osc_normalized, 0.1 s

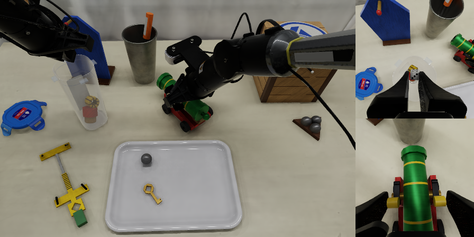R 437 -13 65, 45 34 -83, 61 -79 0, 85. L 397 215 202, 49 -10 -87, -20 -98 0, 12. Camera 20 10 484, 63 -1 -78, 1 -100 2

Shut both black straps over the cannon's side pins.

[-0.032, -0.024, 0.045, 0.000, 0.000, 0.000, -0.73, 0.000, 0.000, 0.000, 0.000, 0.000, 0.000, 1.00]
